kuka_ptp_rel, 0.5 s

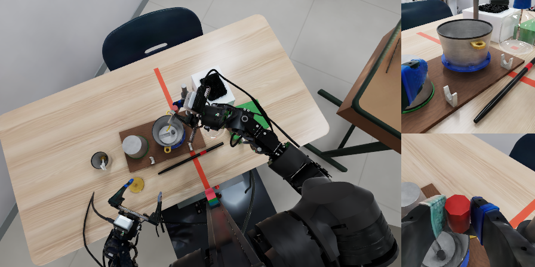R joints 9 23 -25 96 25 23 -20, 344 -6 220, 64 72 -29, 75 -66 0, 18. L joints 20 -28 2 54 25 -34 -82, 175 175 129, 67 -74 7, -74 -67 -4, 93. Camera 144 1 770, 18 -8 -98, -41 -91 0

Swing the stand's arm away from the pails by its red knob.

R: PTP_REL {A1 -4.14, A2 7.36, A3 6.64, A4 11.28, A5 9.21, A6 0.44, A7 -7.07}
R: GRIP(0.0)
